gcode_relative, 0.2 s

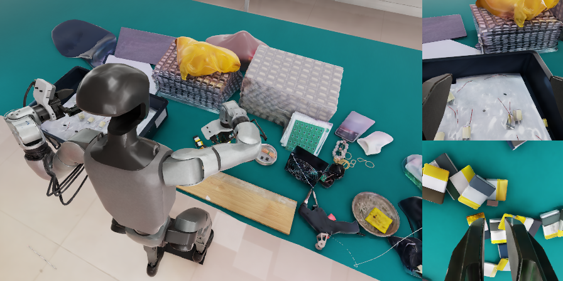R 285 -159 37, -8 9 -99, 75 67 0, 15. L 157 283 260, 91 -32 -26, -33 -94 1, 82. Camera -222 -275 823, 52 17 -84, 31 -95 0

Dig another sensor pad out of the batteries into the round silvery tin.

T1 G91 G1 X-0.4 Y1.1 Z-2.0 A0.0 B0.0 C0.0 S14.5
